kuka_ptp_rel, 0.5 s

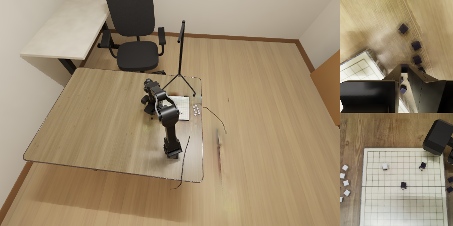R joints 26 101 62 -52 0 -126, 269 133 29, 0 0 -100, 46 89 0, 8. Camera -199 3 865, 48 4 -88, 9 -100 0

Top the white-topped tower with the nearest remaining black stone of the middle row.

PTP_REL {A1 -0.04, A2 -2.40, A3 3.37, A4 -5.56, A5 0.00, A6 -0.04}
GRIP(3.4)
